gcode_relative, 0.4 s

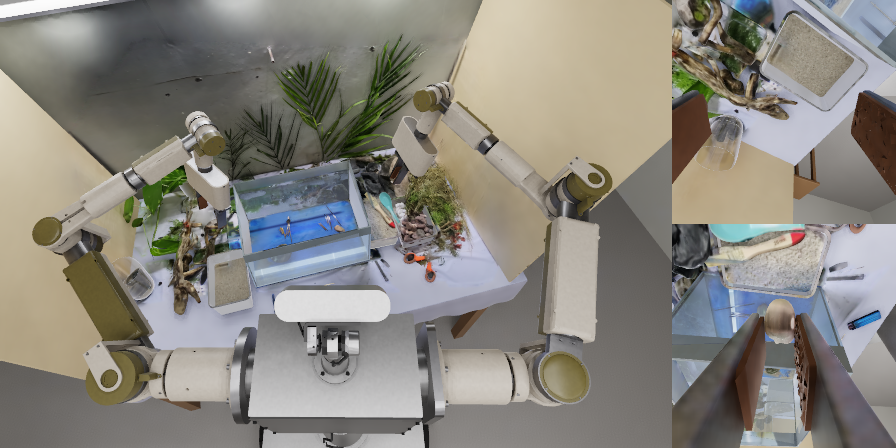R 595 -164 299, -12 30 -95, -92 -38 0, 16. L 452 354 327, -17 15 -98, -70 -72 1, 80. Camera -148 -18 1255, 52 3 -85, 1 -100 -2

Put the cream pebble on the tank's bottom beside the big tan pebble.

T1 G91 G1 X-16.7 Y102.1 Z5.8 A-1.9 B-0.5 C-4.1 S13.0
